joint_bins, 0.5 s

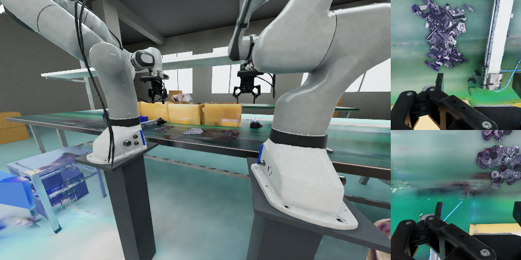R joints 1 -12 15 -146 1 133 15, 420 -195 185, 0 -3 -100, 0 100 -3, 88. L joints -51 -53 65 -155 54 113 -22, 358 397 178, 1 3 -100, 6 100 3, 86. Camera -377 -154 225, 91 32 -27, 34 -94 0

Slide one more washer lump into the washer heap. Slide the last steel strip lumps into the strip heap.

127 111 118 128 136 113 112 255 129 129 120 147 110 114 131 253
